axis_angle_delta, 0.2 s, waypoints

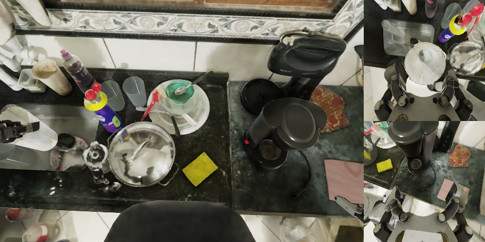R 253 -456 252, 77 29 -57, 34 -94 -1, 121. L 354 413 332, 52 10 -85, 15 -99 -3, 90. Camera 186 -9 804, 40 2 -92, 4 -100 0

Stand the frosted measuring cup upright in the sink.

left position: -0.3 1.1 -2.5; rotation: -0.55 0.72 0.43 2.3; gripper: 8.5
